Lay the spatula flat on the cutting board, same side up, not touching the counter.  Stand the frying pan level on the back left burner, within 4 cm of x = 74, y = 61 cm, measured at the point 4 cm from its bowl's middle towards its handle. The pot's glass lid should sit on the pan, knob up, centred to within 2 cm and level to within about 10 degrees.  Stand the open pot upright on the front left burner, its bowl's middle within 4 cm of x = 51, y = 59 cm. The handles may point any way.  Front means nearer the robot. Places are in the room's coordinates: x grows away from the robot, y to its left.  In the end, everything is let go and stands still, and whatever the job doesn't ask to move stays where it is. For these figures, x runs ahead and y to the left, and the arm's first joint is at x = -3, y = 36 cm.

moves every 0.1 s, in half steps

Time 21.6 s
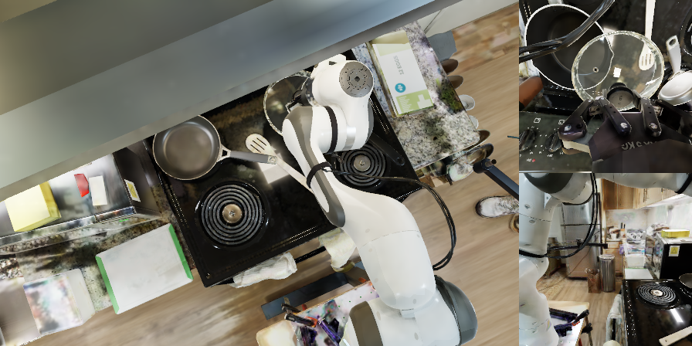C582 R523754338481596522420497440053e562676207

R512476510503508492490
R512476510503508494490
R509476509502508495490
R505478506503506496490
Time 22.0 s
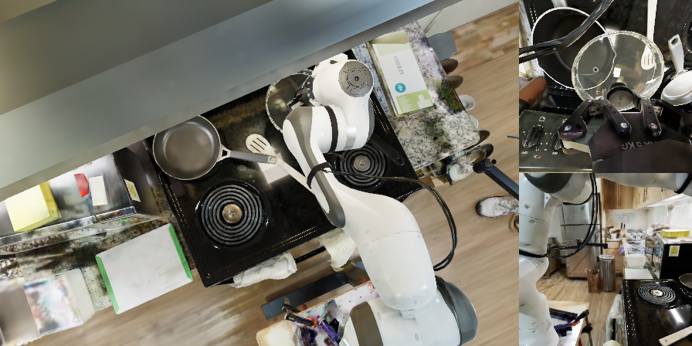C582 R524753339483596523419499442053e562676207

R502484504
R500492500
hold
R498504496
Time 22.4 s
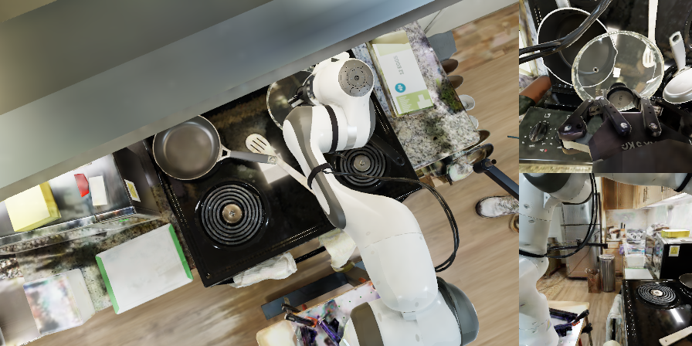C582 R525750340484596524417500444053e563675207

R498504496
R498504496
R496502497
R497502499
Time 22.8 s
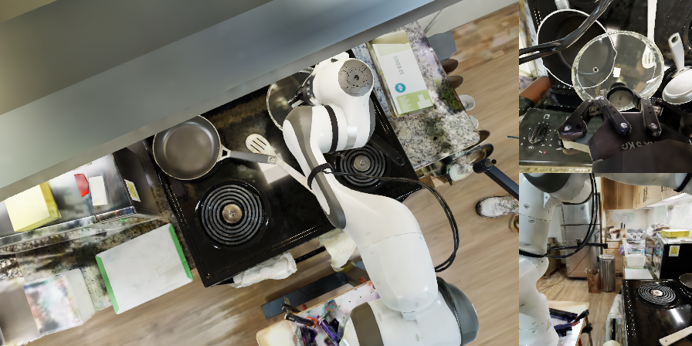C582 R525750339484596524418500443053e563675207

hold
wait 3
R485496497
R469492493499498498490
R437490483499496498490
